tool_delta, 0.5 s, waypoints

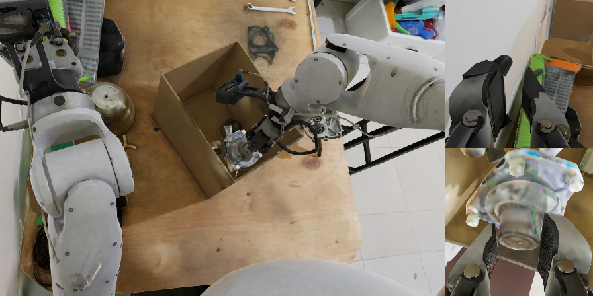R 245 629 225, -19 95 -24, 64 30 70, 33. L -144 428 324, -40 0 92, 92 0 40, 8. Camera 848, 27 91 32, 96 -28 0

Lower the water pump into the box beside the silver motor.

R501528590500500500467 L500500500500500500499
